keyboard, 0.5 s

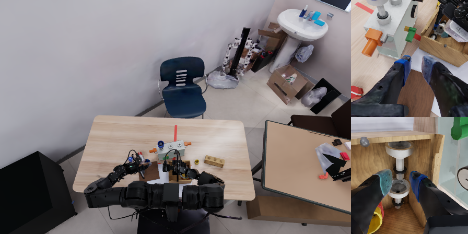R 5 1264 418, -17 93 32, -1 -33 94, 22. L -153 1152 413, 75 47 46, 52 0 -86, 13. Camera 1321, 0 84 54, 100 -1 0

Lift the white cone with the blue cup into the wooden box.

R> a22 r49 w21 i5 e12 j23 x1 L> x1
